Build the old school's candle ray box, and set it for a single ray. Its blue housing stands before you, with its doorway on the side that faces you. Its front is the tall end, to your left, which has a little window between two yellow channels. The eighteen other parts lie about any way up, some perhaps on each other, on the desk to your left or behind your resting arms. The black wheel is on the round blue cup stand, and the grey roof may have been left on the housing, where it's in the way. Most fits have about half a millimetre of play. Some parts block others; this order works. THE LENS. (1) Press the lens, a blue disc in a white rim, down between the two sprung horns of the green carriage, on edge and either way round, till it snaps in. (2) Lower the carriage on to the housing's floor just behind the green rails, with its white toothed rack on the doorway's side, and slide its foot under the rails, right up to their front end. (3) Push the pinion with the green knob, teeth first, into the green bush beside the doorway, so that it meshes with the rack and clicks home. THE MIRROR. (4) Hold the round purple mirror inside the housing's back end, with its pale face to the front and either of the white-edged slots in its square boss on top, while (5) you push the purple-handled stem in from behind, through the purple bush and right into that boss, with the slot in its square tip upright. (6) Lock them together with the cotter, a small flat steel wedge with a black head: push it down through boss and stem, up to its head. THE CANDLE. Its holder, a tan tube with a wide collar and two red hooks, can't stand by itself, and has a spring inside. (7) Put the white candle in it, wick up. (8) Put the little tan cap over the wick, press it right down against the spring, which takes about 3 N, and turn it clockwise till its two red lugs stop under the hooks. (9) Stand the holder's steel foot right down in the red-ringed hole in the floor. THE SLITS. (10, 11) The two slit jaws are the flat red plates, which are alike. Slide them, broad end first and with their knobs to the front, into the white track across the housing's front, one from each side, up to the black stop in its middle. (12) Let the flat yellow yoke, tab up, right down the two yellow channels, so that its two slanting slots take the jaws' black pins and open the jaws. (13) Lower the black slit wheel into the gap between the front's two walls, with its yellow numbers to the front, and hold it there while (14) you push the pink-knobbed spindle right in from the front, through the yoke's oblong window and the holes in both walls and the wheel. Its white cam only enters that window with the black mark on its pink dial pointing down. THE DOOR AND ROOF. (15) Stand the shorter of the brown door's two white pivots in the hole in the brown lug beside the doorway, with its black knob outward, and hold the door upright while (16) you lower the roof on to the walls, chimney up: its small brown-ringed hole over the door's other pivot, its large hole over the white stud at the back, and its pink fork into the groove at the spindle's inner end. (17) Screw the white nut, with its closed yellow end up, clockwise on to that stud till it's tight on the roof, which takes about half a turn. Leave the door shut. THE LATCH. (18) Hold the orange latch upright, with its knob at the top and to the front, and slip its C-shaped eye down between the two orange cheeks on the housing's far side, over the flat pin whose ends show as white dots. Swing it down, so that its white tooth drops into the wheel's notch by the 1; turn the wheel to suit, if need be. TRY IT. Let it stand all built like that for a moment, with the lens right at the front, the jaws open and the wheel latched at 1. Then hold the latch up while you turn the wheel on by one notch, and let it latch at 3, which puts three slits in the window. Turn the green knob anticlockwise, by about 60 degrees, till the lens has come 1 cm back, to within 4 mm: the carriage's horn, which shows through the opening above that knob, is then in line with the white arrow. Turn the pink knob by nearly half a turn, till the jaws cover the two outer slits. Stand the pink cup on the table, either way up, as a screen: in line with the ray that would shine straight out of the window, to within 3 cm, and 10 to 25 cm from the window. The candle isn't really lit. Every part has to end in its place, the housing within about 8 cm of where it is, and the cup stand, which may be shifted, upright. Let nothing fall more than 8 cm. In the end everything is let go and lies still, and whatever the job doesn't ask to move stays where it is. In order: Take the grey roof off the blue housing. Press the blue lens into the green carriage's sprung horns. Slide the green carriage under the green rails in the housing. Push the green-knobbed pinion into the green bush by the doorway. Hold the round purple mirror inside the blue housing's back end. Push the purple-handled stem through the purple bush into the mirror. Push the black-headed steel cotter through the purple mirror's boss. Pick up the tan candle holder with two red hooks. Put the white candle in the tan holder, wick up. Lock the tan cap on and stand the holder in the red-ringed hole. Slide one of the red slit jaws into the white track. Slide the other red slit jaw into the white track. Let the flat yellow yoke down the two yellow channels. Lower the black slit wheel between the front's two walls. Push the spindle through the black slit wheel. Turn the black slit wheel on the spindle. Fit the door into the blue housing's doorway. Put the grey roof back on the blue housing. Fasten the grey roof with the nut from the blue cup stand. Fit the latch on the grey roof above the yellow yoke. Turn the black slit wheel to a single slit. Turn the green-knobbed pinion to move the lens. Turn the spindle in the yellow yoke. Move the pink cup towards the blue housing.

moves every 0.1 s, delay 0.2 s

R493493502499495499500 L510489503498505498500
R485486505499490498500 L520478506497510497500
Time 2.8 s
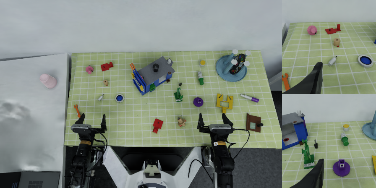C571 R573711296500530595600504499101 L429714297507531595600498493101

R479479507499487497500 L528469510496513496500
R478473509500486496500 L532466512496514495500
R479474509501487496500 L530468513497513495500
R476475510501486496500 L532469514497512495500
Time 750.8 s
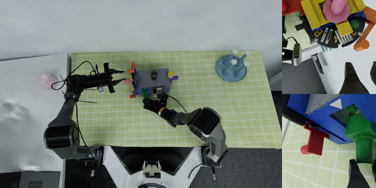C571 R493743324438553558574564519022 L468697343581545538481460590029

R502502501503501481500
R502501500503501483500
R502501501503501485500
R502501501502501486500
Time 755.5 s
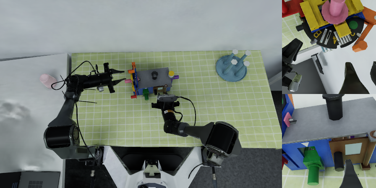C571 R516727328486550586599513508033 L468697343581545538481460590029

R497499499
R497499499
R498499500
hold
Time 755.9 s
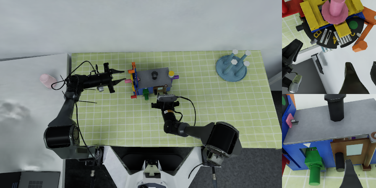C571 R515726328485549586599514509033 L468697343581545538481460590029

hold
L501500500496501502500
L502500500492502504500
L501501501487502507500
L500505501483501509500
L498511501481500510500
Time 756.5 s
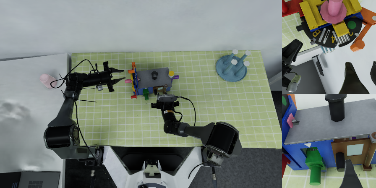C571 R515726328485549586599514509033 L467696344579549536482463591029

L497515501480499511500
L497524502480499511500
L498530503480499511500
L498534502481500510500
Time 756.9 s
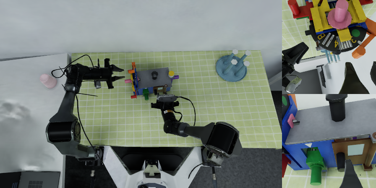C571 R515726328485549586599514509033 L467698345573563526485478596029

L498533501483500509500
L499530500486500507500
L500520499491500505500
L500517499493500504500
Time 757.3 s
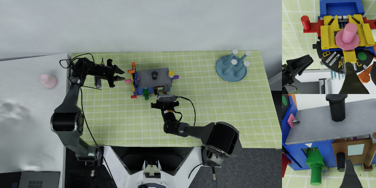C571 R515726328485549586599514509033 L466707346565575513486495599029

L500515499494500503500
L500515499494500503500
L501515499494500503500
L501514499495500503500
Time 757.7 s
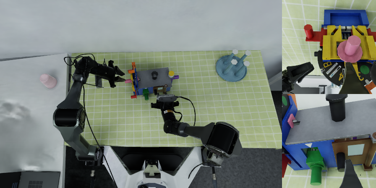C571 R515726328485549586599514509033 L465712347562578508486501599029

L501513499495500503500
L500513499495500503500
L501511499496500502500
L501508498497501501500
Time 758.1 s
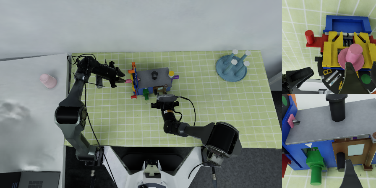C571 R515726328485549586599514509033 L465716347559581505486505599029

L501506498
L501504498
L501504499
L501504499
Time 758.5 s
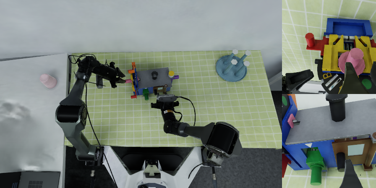C571 R515726328485549586599514509033 L465717347558581503486507599029

L501503499
L501502499
hold
hold
hold
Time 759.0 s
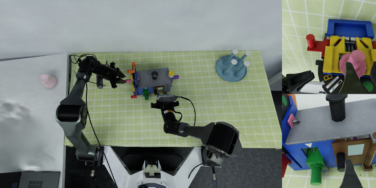C571 R515726328485549586599514509033 L465718346558581502486508599029

L503505500
L506509500
L507511500
L505511500
L505510501
L505509502
L505509502
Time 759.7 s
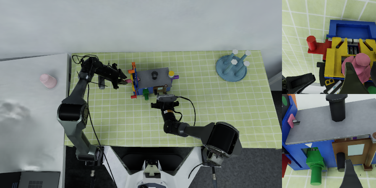C571 R515726328485549586599514509033 L467720346558582501487508599029

L505509502
L505508501
L504506501
L502504501
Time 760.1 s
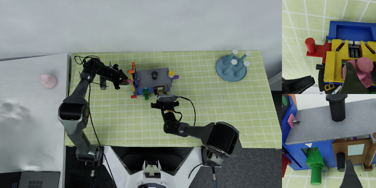C571 R515726328485549586599514509033 L468723346557582501487508599029

L501503502
L501503501
L501503501
L501502501
hold
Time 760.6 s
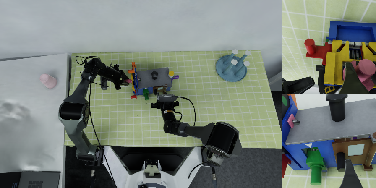C571 R515726328485549586599514509033 L469723346557582501487508599029

hold
hold
hold
hold
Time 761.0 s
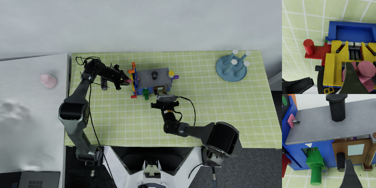C571 R515726328485549586599514509033 L469724346558582502486508599029

L500500500499500500495
L500500500499500500495
L500500500499500500494
L500499500500500500494
L500499500500500500494
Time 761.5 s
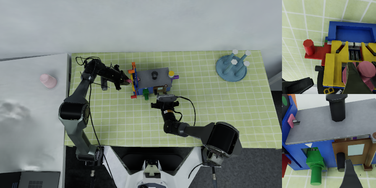C571 R515726328485549586599514509033 L469724346558582502486508599023

L500499500500500500494
L500499500500500500495
L500499500500500500495
L500499500500500500507
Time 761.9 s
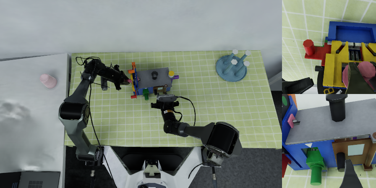C571 R515726328485549586599514509033 L469724346558582501486508599020

hold
hold
hold
L500500501505500501500
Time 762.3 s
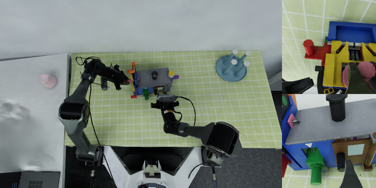C571 R515726328485549586599514509033 L469724346558582501486508599020

L500499501511500501500
L499500502517500502500
L499500502520500503500
L499500502521499503500
L499500502521499503500
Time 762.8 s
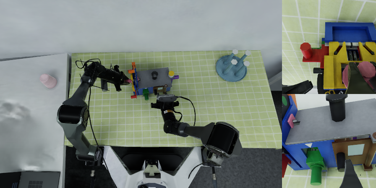C571 R515726328485549586599514509033 L469724346557582511486497599020

L499500503522500504500
L499499503522500504500
L499499502521500504500
L499500502521500504500
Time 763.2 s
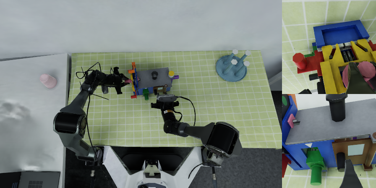C571 R515726328485549586599514509033 L469724346555579529486474596020

L499499502519500504500
L499499501518500504500
L499499501515500503500
L499499501514500503500
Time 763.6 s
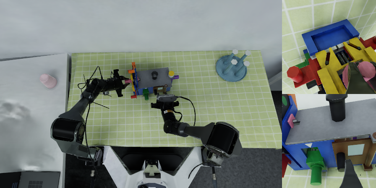C571 R515726328485549586599514509033 L469724347552572545487454588020

L499499501512500503500
L499499500511500503500
L499499500507500502500
L499500500504500502500
